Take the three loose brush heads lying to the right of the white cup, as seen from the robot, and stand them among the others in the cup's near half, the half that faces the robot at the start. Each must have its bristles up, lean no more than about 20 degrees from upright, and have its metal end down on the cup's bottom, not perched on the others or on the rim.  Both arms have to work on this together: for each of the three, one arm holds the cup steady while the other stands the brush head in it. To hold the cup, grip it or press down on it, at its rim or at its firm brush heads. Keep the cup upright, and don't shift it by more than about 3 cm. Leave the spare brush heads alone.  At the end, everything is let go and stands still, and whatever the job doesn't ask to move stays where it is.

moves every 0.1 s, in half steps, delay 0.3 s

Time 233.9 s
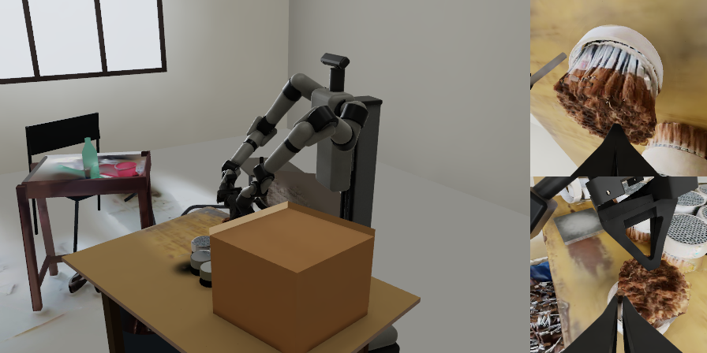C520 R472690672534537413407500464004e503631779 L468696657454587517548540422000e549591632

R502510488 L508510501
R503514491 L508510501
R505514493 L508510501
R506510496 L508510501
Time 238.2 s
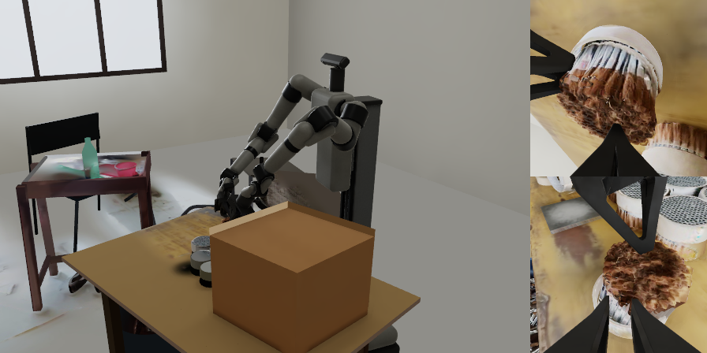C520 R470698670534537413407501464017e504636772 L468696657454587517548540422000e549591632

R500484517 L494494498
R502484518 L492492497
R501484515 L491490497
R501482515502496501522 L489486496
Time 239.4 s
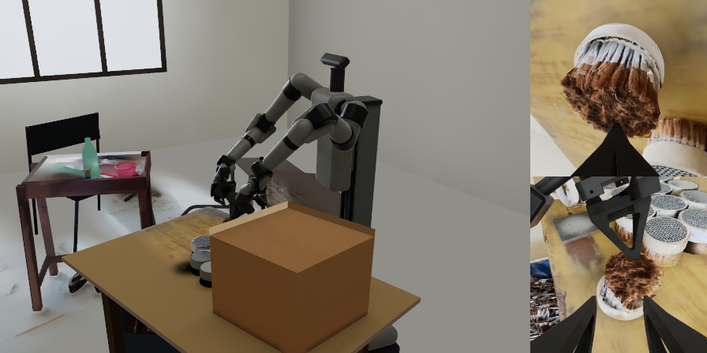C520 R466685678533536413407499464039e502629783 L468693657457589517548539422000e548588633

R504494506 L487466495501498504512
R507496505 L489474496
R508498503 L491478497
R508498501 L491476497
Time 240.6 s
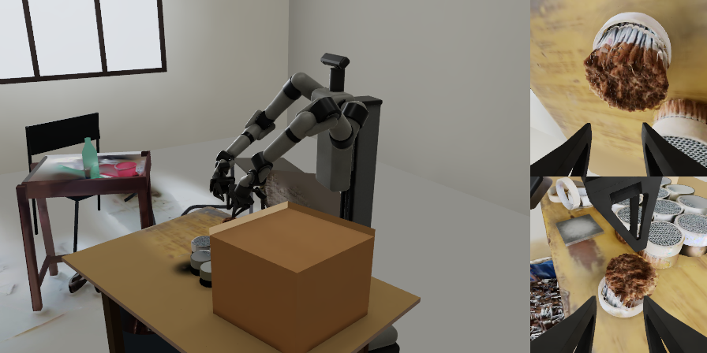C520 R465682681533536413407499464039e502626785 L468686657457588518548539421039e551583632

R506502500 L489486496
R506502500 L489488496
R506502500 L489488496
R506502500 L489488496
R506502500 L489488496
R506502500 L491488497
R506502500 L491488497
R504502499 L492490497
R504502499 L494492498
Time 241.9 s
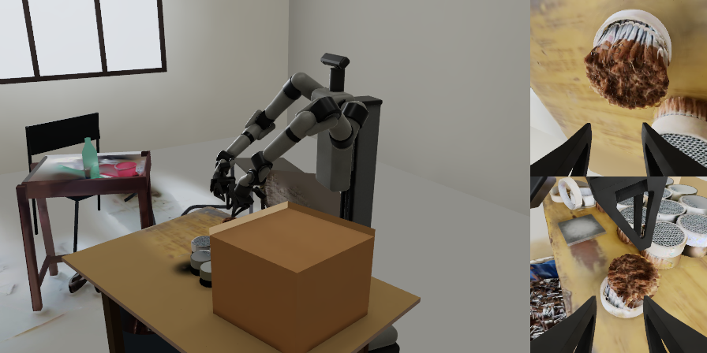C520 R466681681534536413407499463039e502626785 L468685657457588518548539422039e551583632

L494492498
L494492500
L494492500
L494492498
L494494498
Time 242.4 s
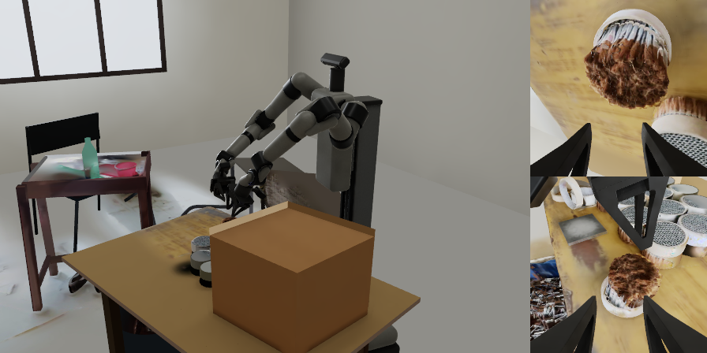C520 R466682681535536413407500463039e502626785 L468685657457588518548539422039e551583632

L494492500
L494492500
L494492498
L494494498
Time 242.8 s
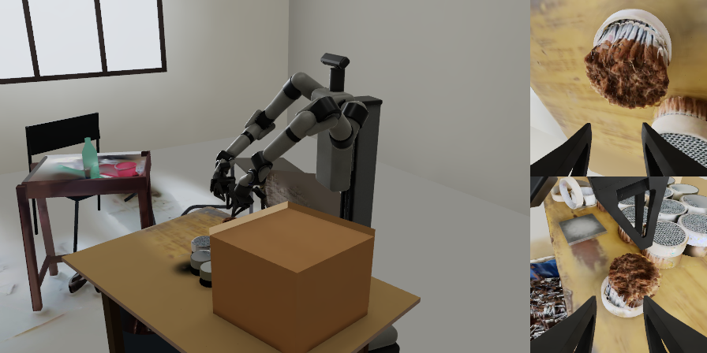C520 R466682681535536414407500463039e502626785 L468685657457588518548539422039e551583632

L494492500
L496494499
L496496499
L496496499
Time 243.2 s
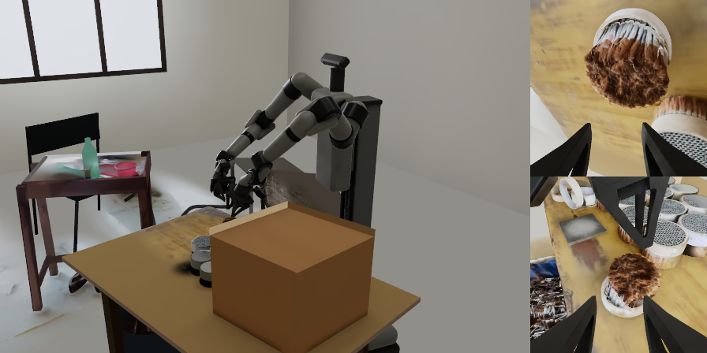C520 R466682681535536414407500463039e502626785 L468685657457588518548539422039e551583632

L496496501
L496496501
done
